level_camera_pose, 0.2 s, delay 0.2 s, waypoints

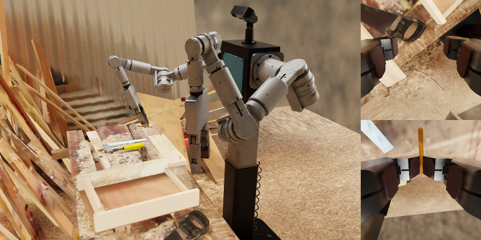R -215 848 2215, 40 92 1, 1 -1 100, 16. L 78 642 1278, 7 100 5, 36 -7 93, 102. Camera 908, 0 34 94, 100 0 0
R446712804540592501501499600016 L519661569507600505536493593102

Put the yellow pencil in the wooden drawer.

R445707804530595498512499599016
